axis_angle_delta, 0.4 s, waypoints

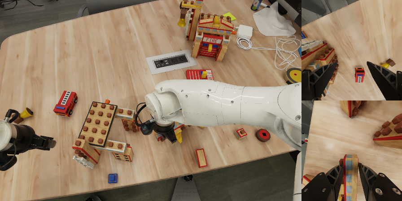R 418 -157 57, 0 0 -100, 96 27 0, 32. L 457 255 144, 24 -10 -97, 42 91 1, 81. Camera 171 -46 744, 50 -12 -86, -24 -97 0

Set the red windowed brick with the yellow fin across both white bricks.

right position: 0.2 0.1 0.8; rotation: 0.45 -0.89 0.09 0.5; gripper: 0.0
left position: 0.0 0.0 0.0; rotation: 0.71 0.14 -0.69 0.1; gripper: 8.2
